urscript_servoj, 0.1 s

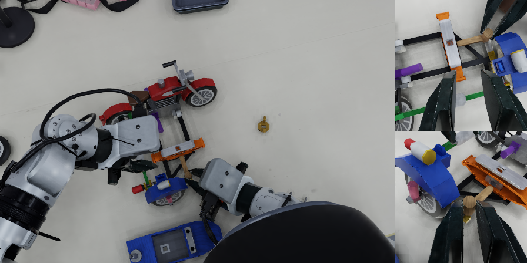R joints -4 -24 39 -37 16 45 -4, 225 20 40, 62 64 -45, 74 -68 5, 11. L joints -63 62 -60 0 -30 17 -65, 267 76 74, -11 -60 -79, -98 18 0, 24. Camera 76 54 684, 33 -10 -94, -28 -96 0
servoj([-0.0768, -0.4172, 0.6869, -0.6537, 0.2724, 0.7847, -0.0755]) # right
rq_move(220) # right
servoj([-1.0959, 1.0740, -1.0426, 0.0016, -0.5209, 0.2944, -1.1329]) # left
rq_move(181) # left

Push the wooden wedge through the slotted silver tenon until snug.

servoj([-0.0679, -0.4141, 0.6921, -0.6582, 0.2775, 0.7811, -0.0711]) # right
rq_move(255) # right
rq_move(182) # left
